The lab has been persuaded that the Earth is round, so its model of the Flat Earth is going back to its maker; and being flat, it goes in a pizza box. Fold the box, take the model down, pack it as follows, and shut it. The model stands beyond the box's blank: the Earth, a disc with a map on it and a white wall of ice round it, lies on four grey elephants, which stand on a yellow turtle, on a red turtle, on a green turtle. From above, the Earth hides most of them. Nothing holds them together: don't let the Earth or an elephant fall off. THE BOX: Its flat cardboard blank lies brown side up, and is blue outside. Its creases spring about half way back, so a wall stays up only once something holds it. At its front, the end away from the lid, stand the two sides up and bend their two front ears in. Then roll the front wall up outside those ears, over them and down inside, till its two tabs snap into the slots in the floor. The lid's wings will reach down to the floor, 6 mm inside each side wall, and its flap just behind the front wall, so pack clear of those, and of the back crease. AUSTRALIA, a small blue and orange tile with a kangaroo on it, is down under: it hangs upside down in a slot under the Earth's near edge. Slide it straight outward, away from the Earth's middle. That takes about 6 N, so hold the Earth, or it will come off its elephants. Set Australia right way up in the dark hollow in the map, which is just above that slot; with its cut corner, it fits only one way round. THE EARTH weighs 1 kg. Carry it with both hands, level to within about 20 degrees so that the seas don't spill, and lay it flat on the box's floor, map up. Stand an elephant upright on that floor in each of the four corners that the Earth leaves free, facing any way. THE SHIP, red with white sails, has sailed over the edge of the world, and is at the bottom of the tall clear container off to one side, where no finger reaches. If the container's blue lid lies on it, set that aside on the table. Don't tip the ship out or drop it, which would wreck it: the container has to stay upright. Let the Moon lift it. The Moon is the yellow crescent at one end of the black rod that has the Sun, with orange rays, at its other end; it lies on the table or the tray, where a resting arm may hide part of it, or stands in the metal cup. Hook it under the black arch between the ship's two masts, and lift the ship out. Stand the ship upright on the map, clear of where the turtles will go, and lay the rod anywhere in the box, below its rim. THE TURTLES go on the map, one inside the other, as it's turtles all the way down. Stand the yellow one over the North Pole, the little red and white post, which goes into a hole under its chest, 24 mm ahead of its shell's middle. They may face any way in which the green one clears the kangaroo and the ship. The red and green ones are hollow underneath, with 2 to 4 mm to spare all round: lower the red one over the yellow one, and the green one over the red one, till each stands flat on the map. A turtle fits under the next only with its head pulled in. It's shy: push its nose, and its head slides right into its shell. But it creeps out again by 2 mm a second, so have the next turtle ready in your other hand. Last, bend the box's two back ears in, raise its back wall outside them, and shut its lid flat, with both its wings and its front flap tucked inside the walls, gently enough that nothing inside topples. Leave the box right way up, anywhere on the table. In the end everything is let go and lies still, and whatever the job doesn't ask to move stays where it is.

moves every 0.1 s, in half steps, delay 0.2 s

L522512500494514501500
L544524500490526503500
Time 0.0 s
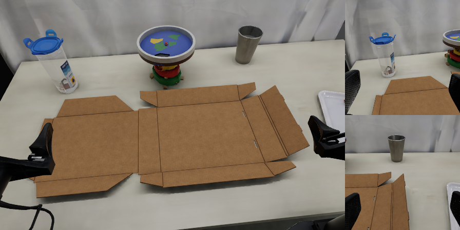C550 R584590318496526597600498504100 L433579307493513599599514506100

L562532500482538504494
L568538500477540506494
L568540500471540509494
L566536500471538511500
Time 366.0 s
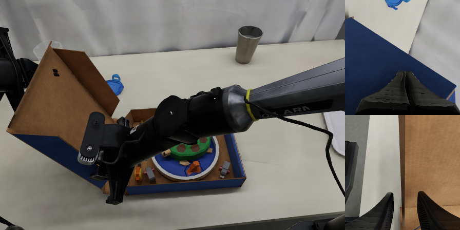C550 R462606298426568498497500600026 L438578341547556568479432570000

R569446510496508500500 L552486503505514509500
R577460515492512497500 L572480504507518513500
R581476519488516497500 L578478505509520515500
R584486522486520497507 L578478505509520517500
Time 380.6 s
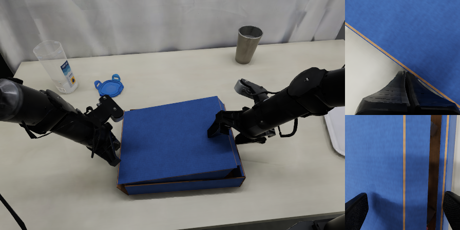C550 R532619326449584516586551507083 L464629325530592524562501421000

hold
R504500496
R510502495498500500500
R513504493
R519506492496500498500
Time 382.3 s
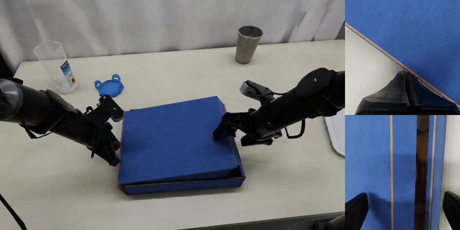C550 R536619324450585514586550507083 L464629325530592524562501421000

R504522502
R504524504
R506524505
R506524505
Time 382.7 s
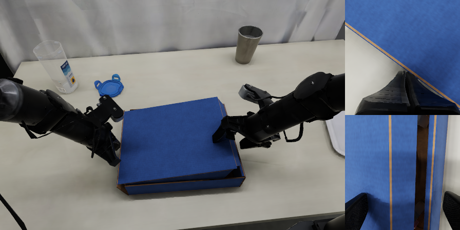C550 R535622324449585513586551508083 L464629325530592524562501421000

R506524505
R506526503
R506524503
R506518503
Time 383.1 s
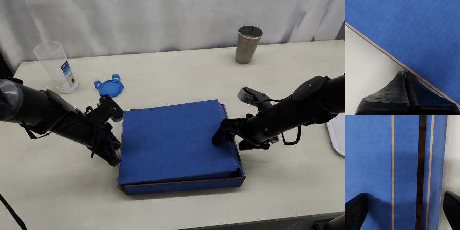C550 R535624324449585513586551508083 L464629325530592524562501421000

R506512505
R506510503
R506510503
R506510503
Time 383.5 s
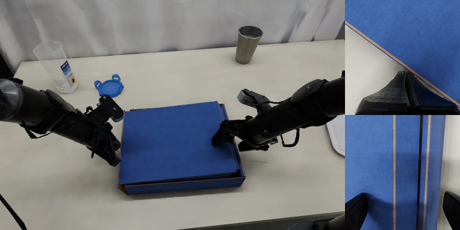C550 R536626324449585514586551508083 L464629325530592524562501421000

R504508502
R504506500
hold
hold
hold
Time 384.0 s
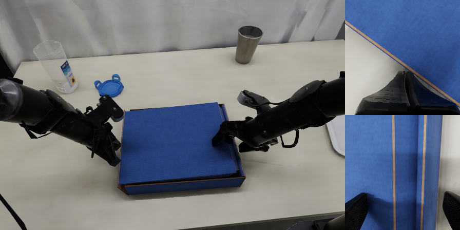C550 R536627324450585514586550507083 L464629325530592524562501421000

hold
hold
R494498499500500500493 L508500501
R488498499500500500493 L516498501
R488500499500500500485 L522498502
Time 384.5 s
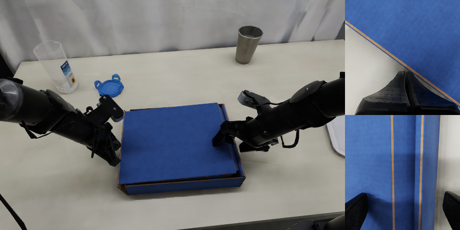C550 R536627324450585514587550506081 L464629325530592524562501421000

R490502499500500500488 L522498502
R496502502500500500481 L528498502
R500504504500500500487 L532496503
R504500502500500500484 L534496503
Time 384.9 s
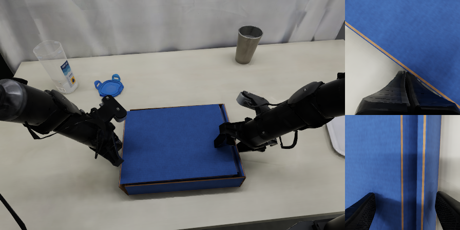C550 R536627324450586514587549506062 L465629325529593524562501422000

R502494502500498502490 L534496503
R502494502500498502493 L530496503
R498496502 L526498502
R496496502 L524498502498504496500
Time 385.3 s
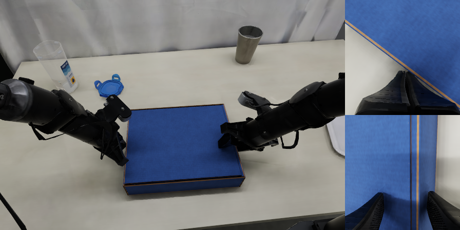C550 R537627324450586514587549505047 L467629326528593525563502422000

R496496502 L524498500498504496500
R496496502 L524498500498504496500
R496496502 L524498502498504496500
R496496502 L524498502498504496500
R496496502 L524498502498504496500
R498496502 L514498501
R498496502 L504498500500502496500
R498496502 L504498500
R498496502502498500504 L498498500
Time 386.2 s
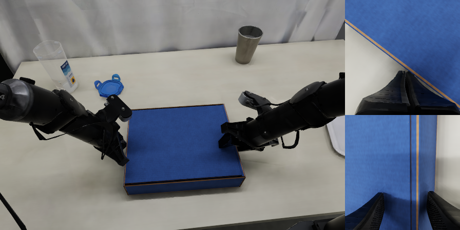C550 R537627324450586514587550504046 L467629326528593525562503422000

R500496502 L492498499
R500496502 L488500499
R500496502 L484500497
R502496502 L482500496
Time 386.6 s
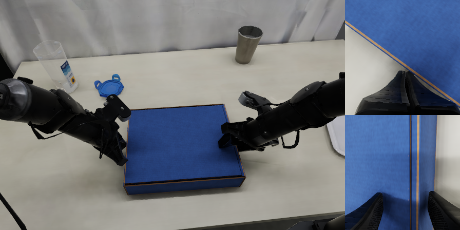C550 R537627324450586514587549505049 L467628326529592525561502421000

R502496502 L480502496
L484504495
L491504493
L495504493
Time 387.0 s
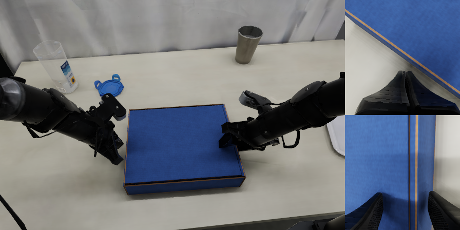C550 R537627325451586514587549505049 L465628326529592525561502421000

L497504492
L499502494
L499502494
L498502496
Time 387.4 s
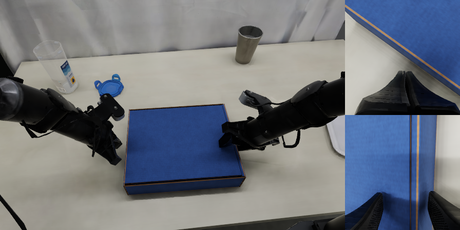C550 R537627325450585514587550506049 L464628326529592525561502421000

L498502496
hold
hold
hold
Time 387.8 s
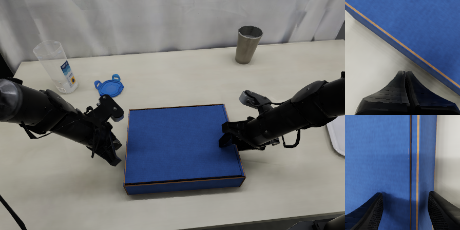C550 R537627325450585514587550506049 L464628325530592525562501421000

hold
R506478499 L486484499
R512456499 L472468500
R522440500 L460456496500500500514
R530438499 L454450494500502500507
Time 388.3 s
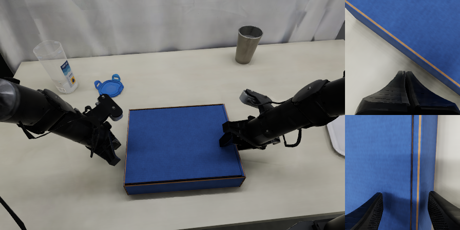C550 R538625325450585515587550507049 L463627325530592525562501422000

R547448494 L450450494500502500509
R555458493 L448452493
R541476494 L464468497
R539482493 L468472497502502502511
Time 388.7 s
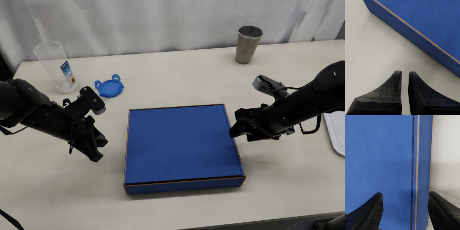C550 R543615325450585515586550507049 L455620324531592525562500422010

R537484495 L470472497502500504511
R538484497 L468472497502500502506
R528488497 L474476500
R524490498 L478482500500502502508
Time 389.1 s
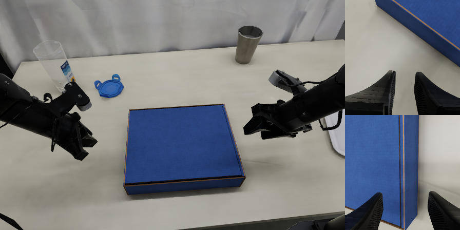C550 R550612324450585514586550505049 L450615322531592525562500422022

R520492498 L482484502502502502508
R518492500 L482484502
R516492499 L482486502
R516492499 L484486503
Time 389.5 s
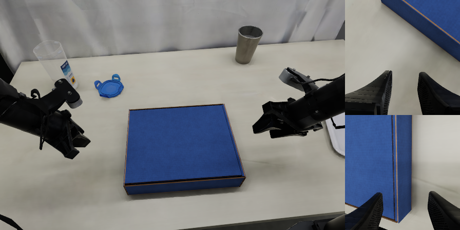C550 R554610324450585514586550506049 L447612321531592525563499423029

R516492499500500498500 L484486503
R512494499 L486488503
R506498501 L490490505
L493494505
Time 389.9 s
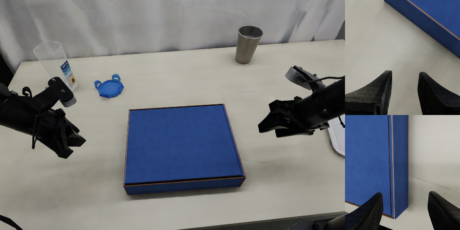C550 R557609323450586514587550506049 L445611321531592525563499423029

L495496506
L495496506
L495496506
L495496506
L498498504
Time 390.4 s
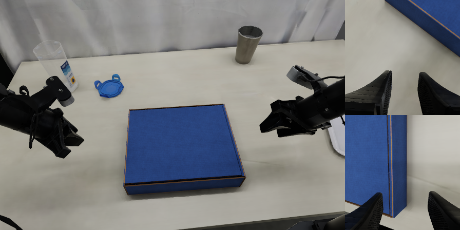C550 R558608323451586514587549506049 L444610321531592525563500422029

hold
hold
hold
hold
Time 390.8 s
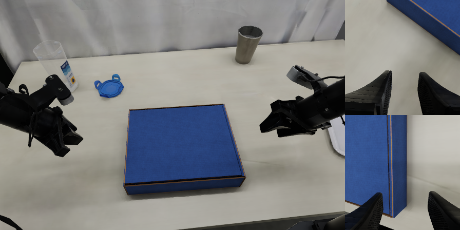C550 R558608323451586514587549506049 L444610321530592525563501422029

hold
hold
hold
hold
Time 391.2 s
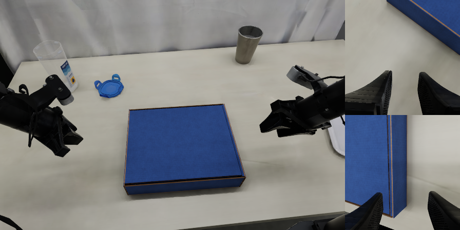C550 R558608323451586514587549506049 L444610321530592525563501422029

hold
hold
hold
hold
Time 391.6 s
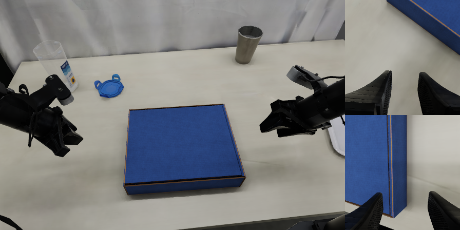C550 R558608323451586514587549506049 L444610321530592525563501422029

hold
hold
hold
hold
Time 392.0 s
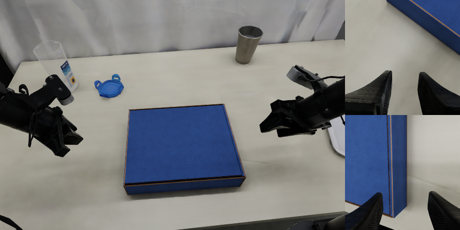C550 R558608323451586514587549506049 L444610321530592525563501422029

done
